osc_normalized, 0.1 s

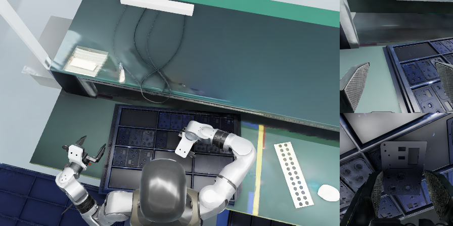R 264 -83 58, 5 12 -99, 46 88 13, 49. L 230 276 160, 88 -38 -27, -38 -92 6, 82. Camera -26 -8 1079, 38 0 -93, 0 -100 1

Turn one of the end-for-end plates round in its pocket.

[-0.033, -0.058, -0.002, 0.116, -0.033, -0.264, -0.02, 0.000, 0.000, 0.000, 0.000, 0.000, 0.000, -1.00]
